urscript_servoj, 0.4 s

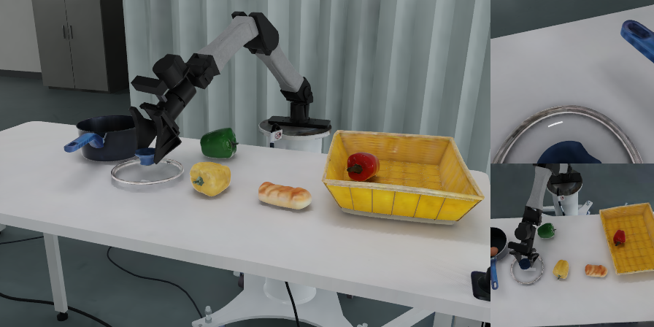R joints -23 137 109 -8 0 0, 579 -249 49, 74 -32 -59, -39 -92 1, 57. Camera 1599 301 441, -90 -27 -34, -29 96 0
servoj([-0.4053, 2.3973, 1.9066, -0.1351, -0.0011, -0.0049])
rq_move(58)

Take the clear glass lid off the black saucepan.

servoj([-0.4037, 2.4026, 1.8984, -0.1366, -0.0021, -0.0098])
rq_move(199)
